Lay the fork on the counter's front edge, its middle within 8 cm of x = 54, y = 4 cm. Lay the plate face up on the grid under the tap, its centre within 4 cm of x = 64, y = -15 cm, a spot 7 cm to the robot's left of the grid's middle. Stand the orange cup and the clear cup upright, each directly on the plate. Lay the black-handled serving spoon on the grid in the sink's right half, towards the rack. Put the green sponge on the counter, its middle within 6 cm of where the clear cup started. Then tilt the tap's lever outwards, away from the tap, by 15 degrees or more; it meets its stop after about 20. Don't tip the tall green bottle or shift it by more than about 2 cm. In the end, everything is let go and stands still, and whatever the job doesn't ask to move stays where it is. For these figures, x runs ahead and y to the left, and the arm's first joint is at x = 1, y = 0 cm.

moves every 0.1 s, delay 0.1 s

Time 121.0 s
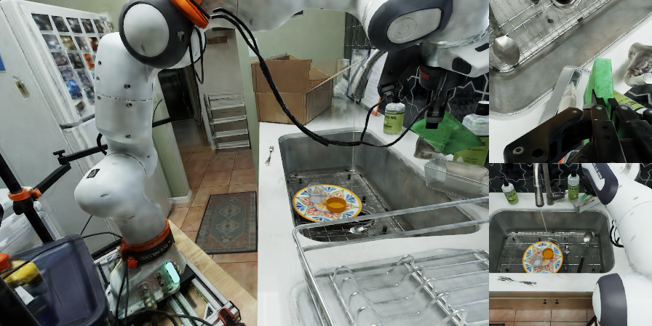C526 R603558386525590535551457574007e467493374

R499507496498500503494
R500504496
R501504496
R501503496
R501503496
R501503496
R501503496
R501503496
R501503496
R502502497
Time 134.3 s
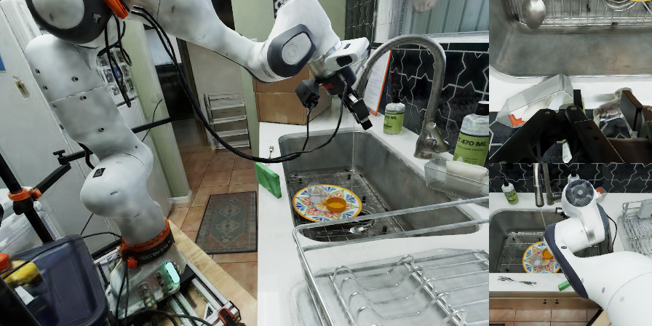C526 R576559405551586503503494600045e431478379

R549504499503483505500
R550504500503483505500
R552504501503483505500
R555506502502485505500
R557508503502487504500
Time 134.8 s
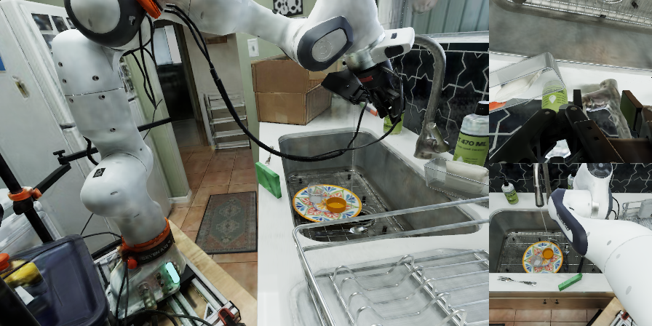C526 R591557404545587517483489598045e446482379

R556509504502489504500
R545510505501492503500
R539511507501495502500
R534510509501496502500
R529509510501497502500
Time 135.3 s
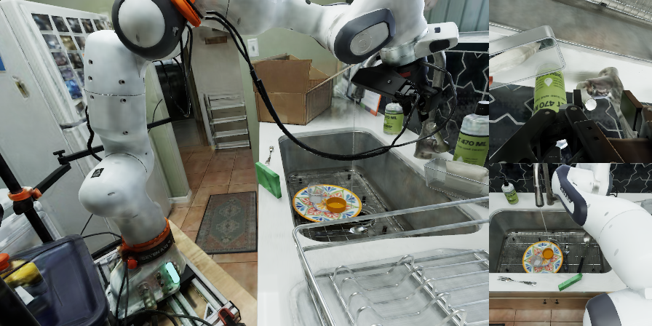C526 R606557404541588522474488596045e461489380

R526509509501497502500
R522509507
R519510506
R517510505
R515510505
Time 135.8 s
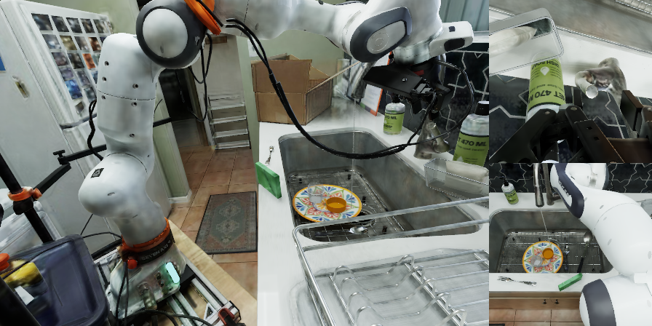C526 R613558406541588524473487595045e468493381

R514509505
R514509505
R511509504
R508510503
R505510502
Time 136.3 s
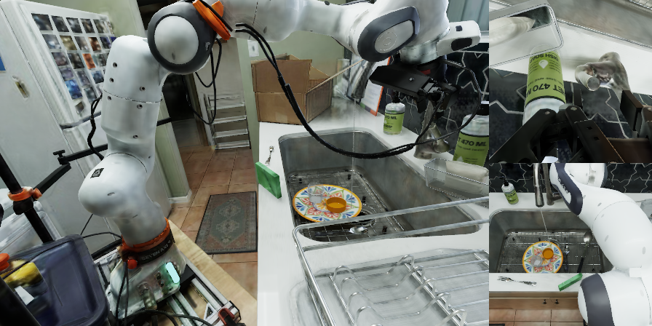C526 R617558407541588524472487595045e471496381

R503509502
R502509502
R502509502
R502509502
R502509502
R502509502
R502509502
R502510502
R502508501
